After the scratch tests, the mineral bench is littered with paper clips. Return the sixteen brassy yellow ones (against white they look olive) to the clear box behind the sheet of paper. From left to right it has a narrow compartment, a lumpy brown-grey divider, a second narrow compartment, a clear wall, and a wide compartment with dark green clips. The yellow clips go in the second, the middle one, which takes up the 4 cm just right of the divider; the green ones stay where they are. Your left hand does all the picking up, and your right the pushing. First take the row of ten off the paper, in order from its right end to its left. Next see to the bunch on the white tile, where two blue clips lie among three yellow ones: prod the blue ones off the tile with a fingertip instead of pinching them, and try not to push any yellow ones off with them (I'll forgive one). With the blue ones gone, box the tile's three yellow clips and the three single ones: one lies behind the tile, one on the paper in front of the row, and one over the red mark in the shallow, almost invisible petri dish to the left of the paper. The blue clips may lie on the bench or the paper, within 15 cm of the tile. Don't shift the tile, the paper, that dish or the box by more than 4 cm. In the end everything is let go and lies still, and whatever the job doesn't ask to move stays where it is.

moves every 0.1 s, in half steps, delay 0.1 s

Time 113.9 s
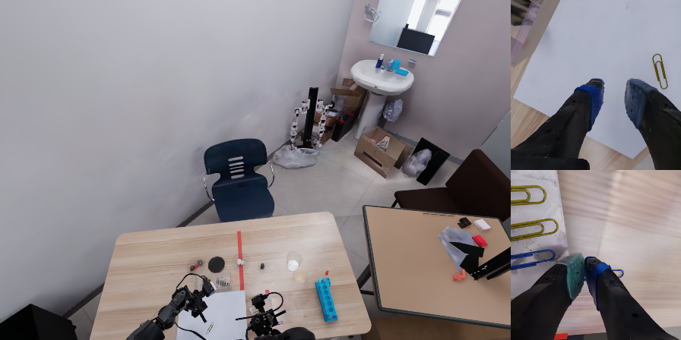C548 R507814317522593530588467535000e533753265 L436799325518598510556498417016e401733274

R492510503
R486502498e482502496
R482498497
R483500492
R485502490
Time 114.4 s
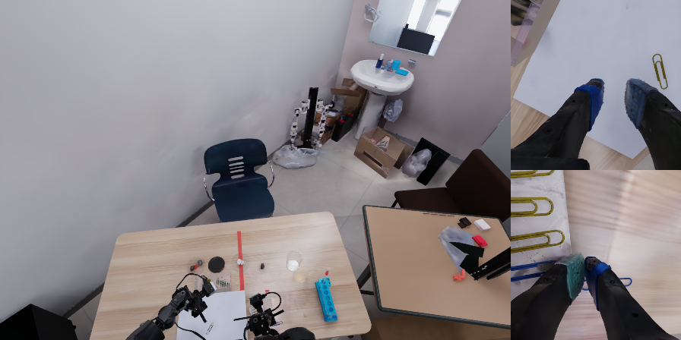C548 R505815317522592531588467535000e530754266 L436799325518598510556498417016e401733274

R483502490
R487502492
R493502493
R497502495
R497500495
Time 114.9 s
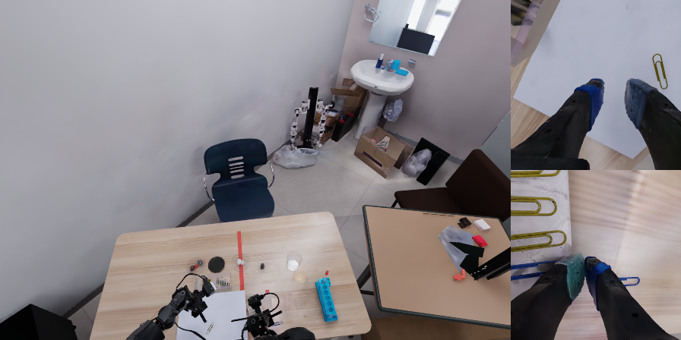C548 R503815317522592532588467535000e529754265 L436799325518598510556498417016e401733274

R497500495
R497500495
R497500495
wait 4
R500496498
R500490498
R495492495
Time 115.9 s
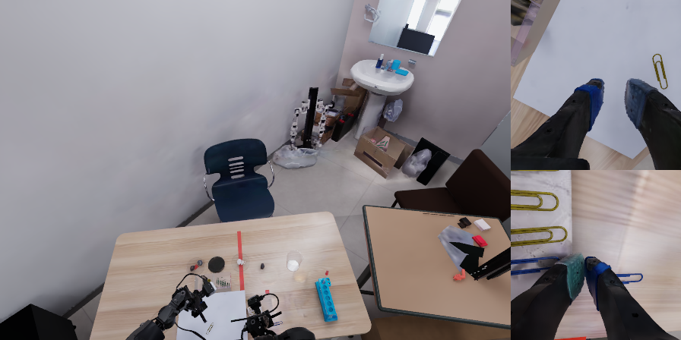C548 R503814316522593531588468535000e529754265 L436799325518598510556498417016e401733274

R489498492
R493500493
R494502497
R500506498
R494506497
